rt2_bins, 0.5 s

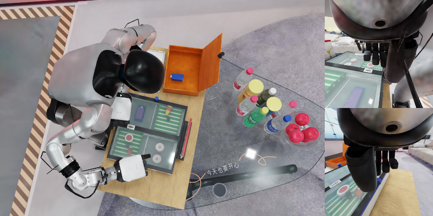R 125 -232 278, 2 25 -97, 88 45 13, 33, tips 6 88 208, -10 171 200, -14 78 131, -32 79 122, -52 87 116. L -6 -77 277, -48 -10 -87, 3 99 -13, 17, tips -58 -101 196, -70 -161 185, -50 -79 119, -66 -79 108, -83 -83 96. Camera 234 -315 1457, -4 27 -96, 99 16 0

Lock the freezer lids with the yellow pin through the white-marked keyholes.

0 128 128 128 128 128 128 166 128 128 128 128 128 128 128 128 128 128 128 128 128 128 128 160 124 131 138 107 127 255 128 128 128 128 128 128 128 128 128 128 128 128 128 128 128
